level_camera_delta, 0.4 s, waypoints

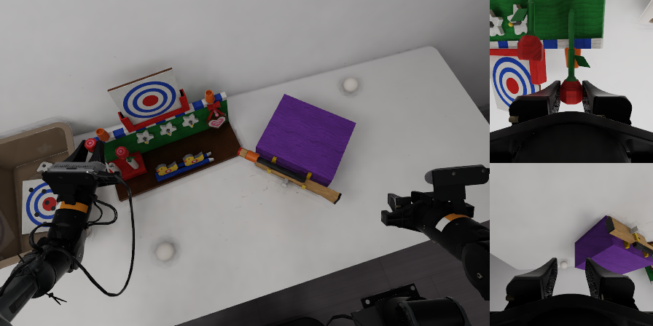R 299 568 166, -4 80 59, -100 2 -9, 38. L -317 585 281, 0 14 99, -100 0 0, 25. Camera 767, 0 92 39, 100 0 0

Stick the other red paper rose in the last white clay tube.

R500500500500500500501 L500509500500500500494
